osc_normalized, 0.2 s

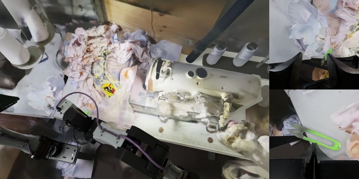R 156 218 32, 31 71 -64, 92 -40 0, 0. L 162 487 130, 83 -35 -43, 12 -65 75, 50. Camera 7 -95 867, 39 9 -91, 21 -98 0

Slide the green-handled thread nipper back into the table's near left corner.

[0.012, 0.042, 0.000, -0.008, 0.001, 0.008, 1.00, 0.000, 0.000, 0.000, 0.000, 0.000, 0.000, -0.16]
